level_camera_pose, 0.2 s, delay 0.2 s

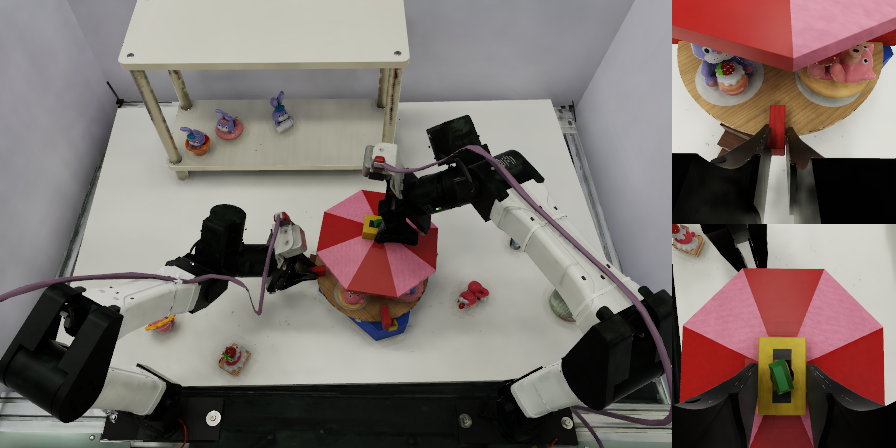R 69 717 443, -78 61 11, 15 1 99, 36. L -51 843 423, 93 33 17, 17 0 -98, 12. Camera 942, -1 85 53, 100 1 0
R517679361422561511515501599036 L487711356593533517517500402012

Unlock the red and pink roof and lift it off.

R517677360421561498497499600020 L487710360594533502502500400001
